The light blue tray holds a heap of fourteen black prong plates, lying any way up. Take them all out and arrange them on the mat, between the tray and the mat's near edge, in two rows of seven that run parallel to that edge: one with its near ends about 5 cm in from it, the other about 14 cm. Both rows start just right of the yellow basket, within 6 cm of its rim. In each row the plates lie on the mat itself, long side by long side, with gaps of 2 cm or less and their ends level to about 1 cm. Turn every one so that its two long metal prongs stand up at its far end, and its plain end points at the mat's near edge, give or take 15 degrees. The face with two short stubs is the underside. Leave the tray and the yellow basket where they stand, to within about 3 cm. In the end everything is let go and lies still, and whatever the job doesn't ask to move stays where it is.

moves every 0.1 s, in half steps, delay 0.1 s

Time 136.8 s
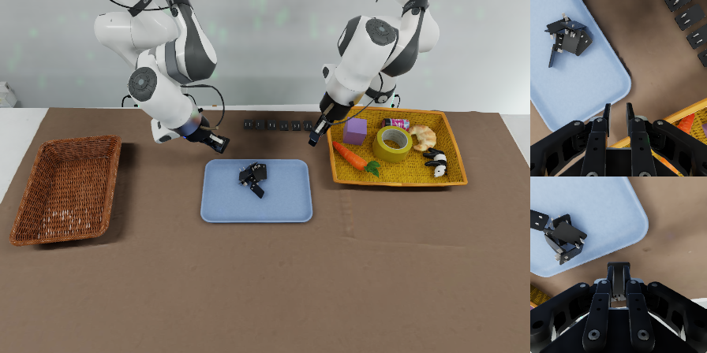C554 R472694415534590526416517552015e412578496 L538684409473596499553515583021e603578511

R509486580472476512490 L427524435494518518500
R509488580470474511490 L425526433494518520500
R507488576472476512490 L427526437494518520500
R509490578472474512490 L427530437494518520500
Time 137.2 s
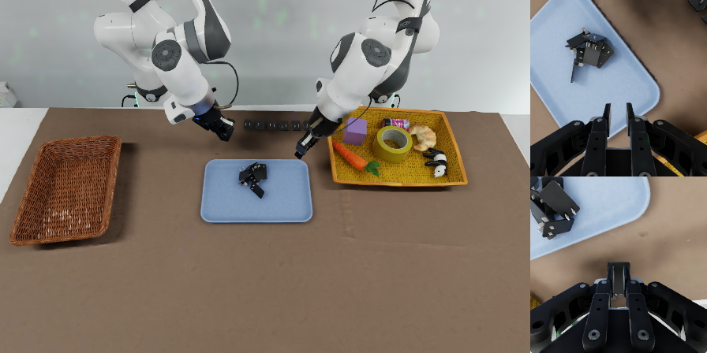C554 R475694426526595519410517540015e413578511 L528688401465594500559522577021e602579498

R509490578472474514490 L425534437492520520500
R507490572474474514490 L429532441492518520500
R507494574472472516490 L425538443492518520500
R509498578472472518490 L425544445490518520500
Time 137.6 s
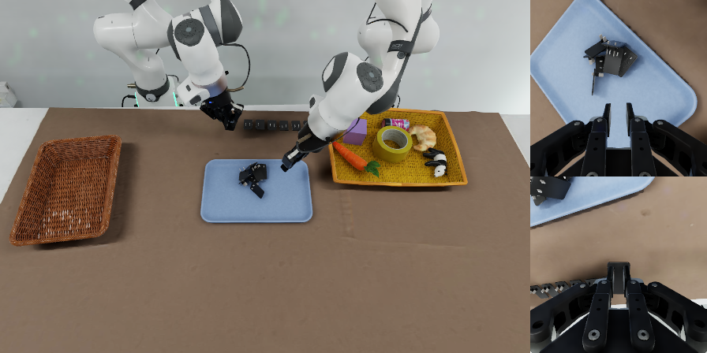C554 R479694438519597512405515526015e412580523 L518693393457590502565529570021e600582484

R505498566474476516490 L433538453490514518500
R503510564472474518490 L441542465492512516500
R503522564470472519490 L446544473492510514500
R499518546476478518490 L462530481492506510500
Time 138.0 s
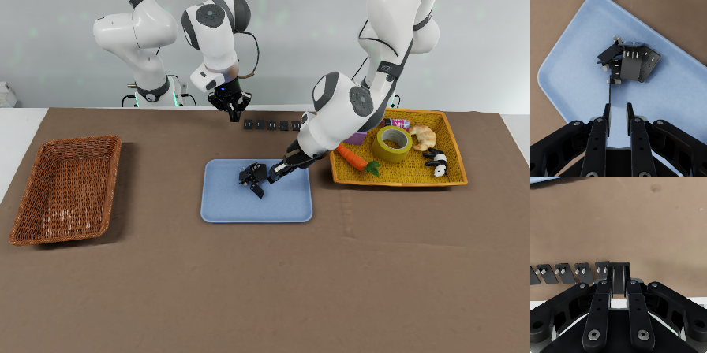C554 R482697449511599504401510511015e410583533 L510700388450587503568536564021e599586473

R495526530480484514490 L474516486494502506500
R494532512482486512490 L486500488496500504500
R492522502486490508490 L492490488494500504500
R496510500490494506490 L494488490494500504500
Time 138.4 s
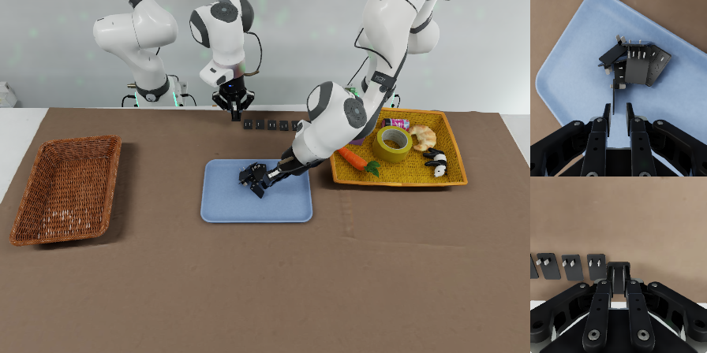C554 R482702454505600498400505502015e409584537 L506704387449586504568538563021e598589468

R500500498494498504490 L496490492
R504494498 L498494494
R504492498 L494504496
R504492498 L490516498
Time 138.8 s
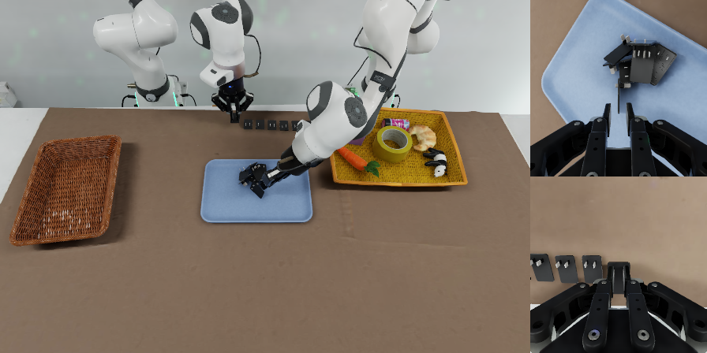C554 R481704454503600495400503500015e410584537 L505703386447585502568540562021e597589468

R506504500 L486524500
R508514502 L484530502
R506524504 L484530502
R504524506 L488522500
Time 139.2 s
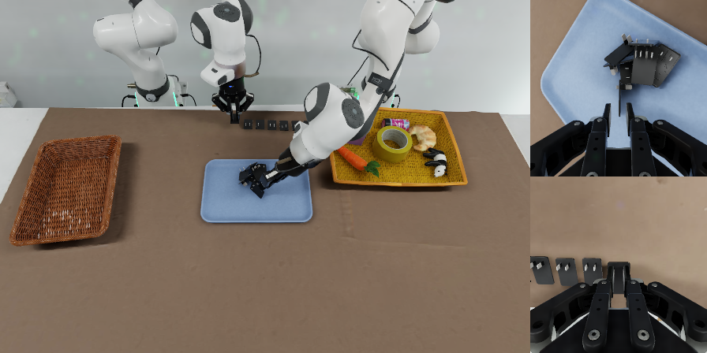C554 R481705453503600493400503500015e410584537 L504705386447585501567541562021e597590467

R502524506 L490518498
R502522504 L490514496
R502524502 L490514496
R500526502 L488516496
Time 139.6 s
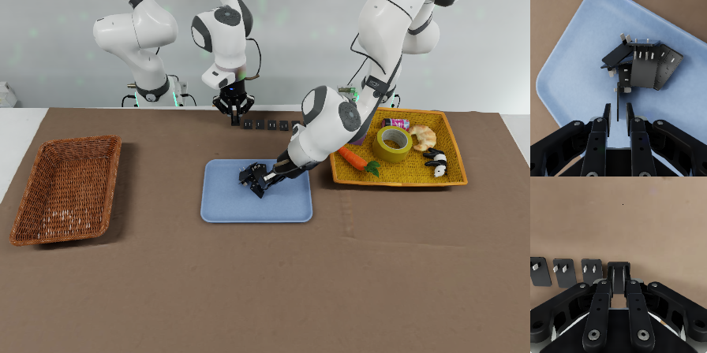C554 R481707454503600493400503500015e410583534 L503708387447585501567541562021e596591465

R500526500 L488518496
R498520500 L490516496
R498514498 L492512496
R498508496 L494508496
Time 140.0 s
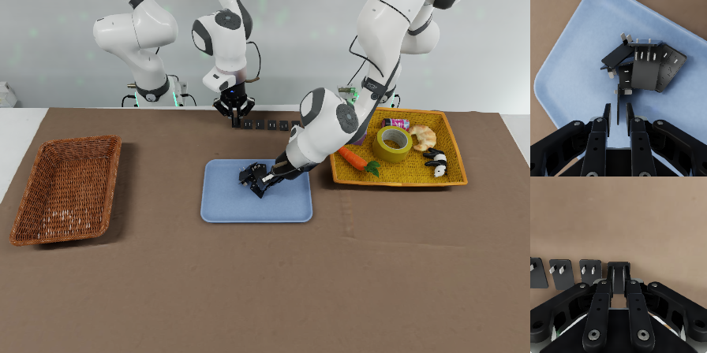C554 R482710454503600493400503499015e411583532 L502709387447585501567541562021e596592464

R498506496 L496506496
R498506496 L498504498
R498506496 L498504498
R498504496
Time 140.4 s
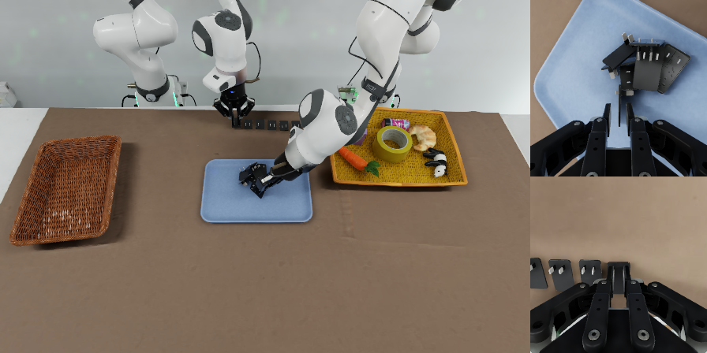C554 R482710454503600493400503499015e411583532 L501710386447585501567541562021e596592463

R498504498
hold
L504502500
hold
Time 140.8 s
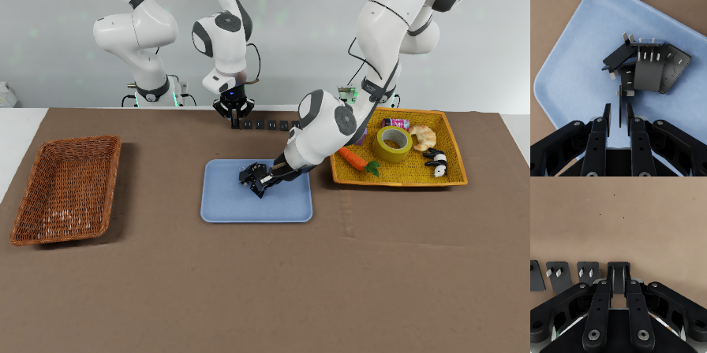C554 R481711454502600494400502500015e412582531 L501710386447585502567541562021e595592463

hold
hold
hold
R502498498500500500514 L502500500502498498479
R502498498500500500513 L502500500502498498479
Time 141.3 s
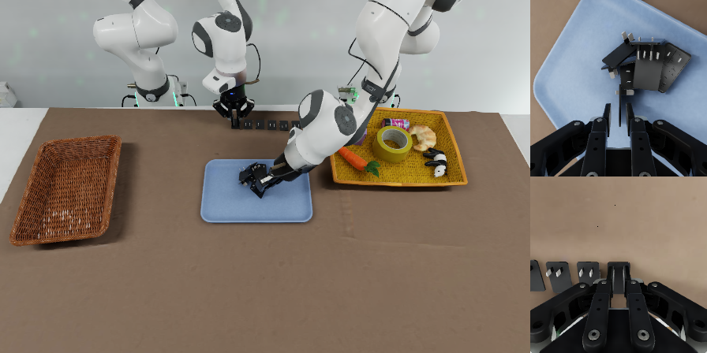C554 R481711454502600494400502500015e412582531 L501710386447585501567541561021e596592463

R502498500500500500513 L500500502502498498481
R502498500500500500507
hold
hold
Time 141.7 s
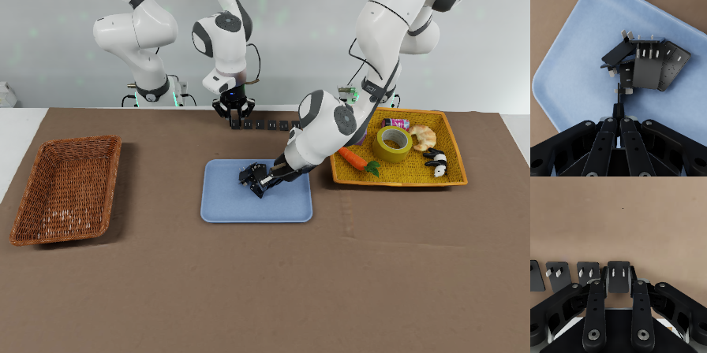C554 R481711454502600494400502500028e412582531 L501710386448585501568541562002e595592463

hold
hold
hold
hold
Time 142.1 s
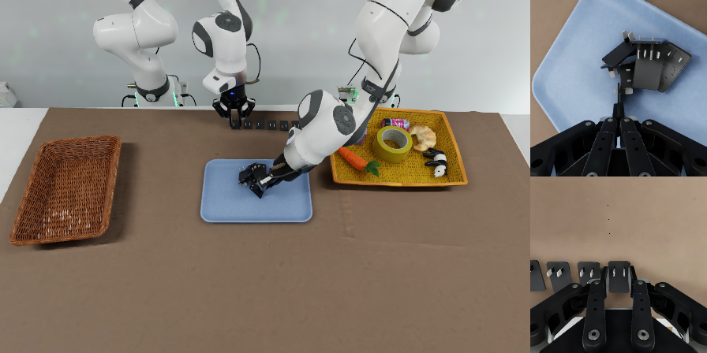C554 R481711454502600493400502500028e412582531 L501710386448585501567540562002e595592463

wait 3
R498490500 L508476500
R498478500 L514454500
R498468502 L518440502506492504498
R494460502 L522432504510484506498
R492454502500498500500 L522432514518472512498
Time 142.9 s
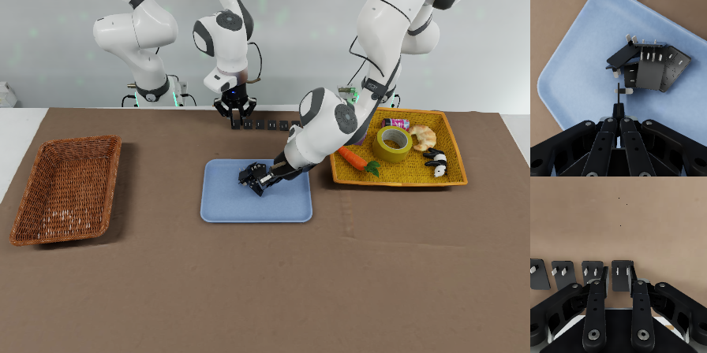C554 R483710454503600494400503500028e412582531 L501707386447585503566539564002e596591465

R488452504498494498500 L518436524524464516498
R488452506498490498500 L515446538530460517498
R488452510498486496500 L513454548532458517498
R488454512498482494500 L513460554534458517498
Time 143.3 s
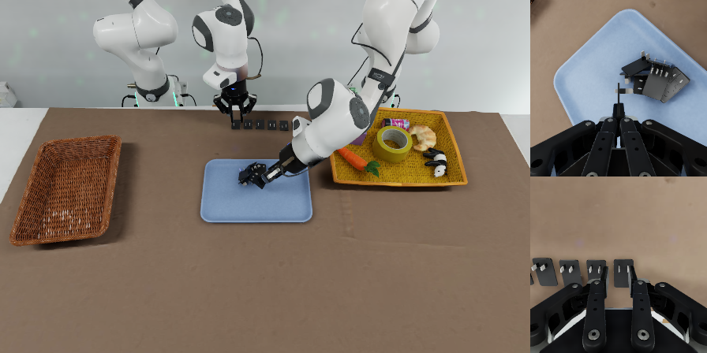C554 R483705453503600494400503499028e410583533 L502698387440580504552534579002e598588469

R490454512498478492500 L513462558534458515498
R490456512498476490500 L513464558534458515498
R490458514500474488500 L513466558534460515498
R490460516500472486500 L513468558536460515498
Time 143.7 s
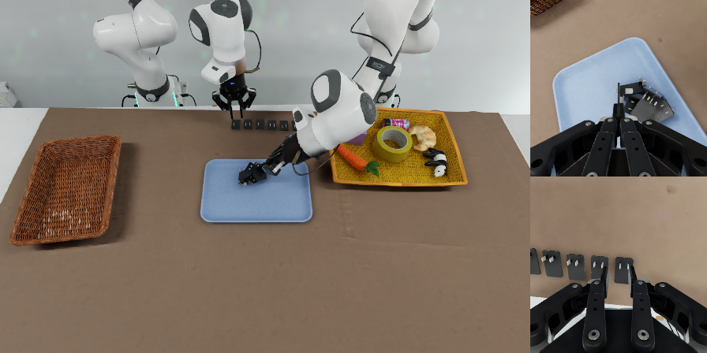C554 R483700452507600494401506491028e407584536 L501694394433574506532521593002e599585475

R488462518500472486500 L513470558538460513498
R488464520500472484500 L513472558538462513498
R490464524498472484500 L513474558538462513498
R490464524498472482500e447526547 L513476558538464513498
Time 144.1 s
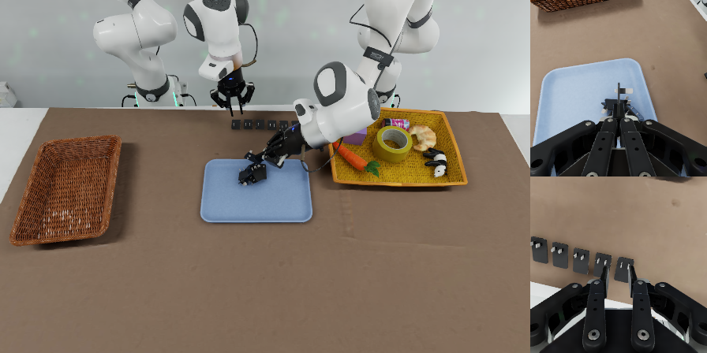C554 R483695451512599494403510479028e403584537 L499690401426567508513502599002e599583480

R490464526498472482500 L513476556540464513498
R488464524498472482500 L511476556540464513498
R490464524498472482500 L511476556542464513498
R492466524498472482500 L511478556542466513498
